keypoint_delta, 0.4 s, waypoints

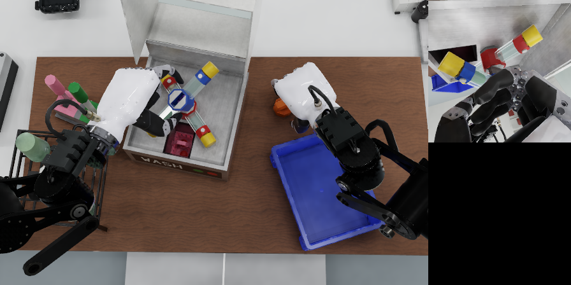R 109 884 307, -38 92 1, -42 -19 89, 51, tips -57 105 188, -62 177 204, -63 120 151, -83 124 141, -103 129 132. L -82 773 286, 79 60 13, 6 -28 96, 48, tips 35 106 188, 38 188 198, 43 127 147, 64 131 139, 85 135 132. Camera 976, -3 96 26, 100 3 0

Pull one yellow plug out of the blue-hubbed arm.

R500500500502502495497499505t500501500i500500500 L501508500499509461504487536t500504500i501494501
